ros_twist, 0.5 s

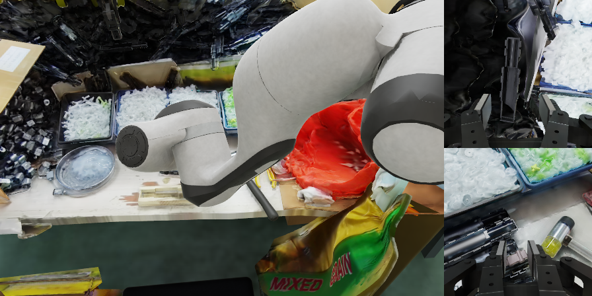R 506 -1 60, 62 -33 -72, -46 -89 1, 22. L 768 191 262, 16 1 -99, -98 -12 -16, 50. Camera -124 -13 727, 69 -4 -72, -8 -100 -2

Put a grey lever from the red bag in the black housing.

right_twist: {linear: {x: 0.000, y: -0.001, z: -0.019}, angular: {x: 0.00, y: 0.00, z: 0.00}}
right_gripper: {position: 0.000}
left_twist: {linear: {x: 0.000, y: 0.000, z: 0.000}, angular: {x: 0.00, y: 0.00, z: 0.00}}
left_gripper: {position: 0.050}
